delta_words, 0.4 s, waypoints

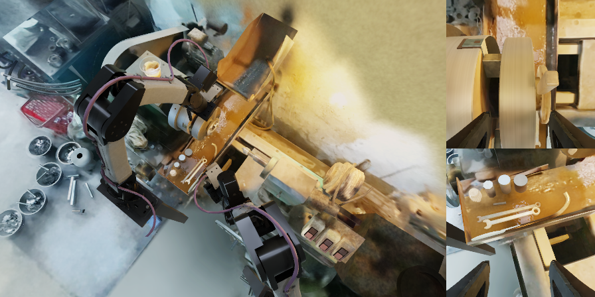R -36 898 205, -43 71 56, 80 0 60, 45. L -66 804 451, 18 95 27, 80 2 -60, 44. Camera 819, 0 94 35, 100 0 0

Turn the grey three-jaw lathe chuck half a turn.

R down 2 near 1 tipaway 0 open 1 L left 2 down 18 away 2 tipnear 6 ccw 1 tipleft 3 open 1
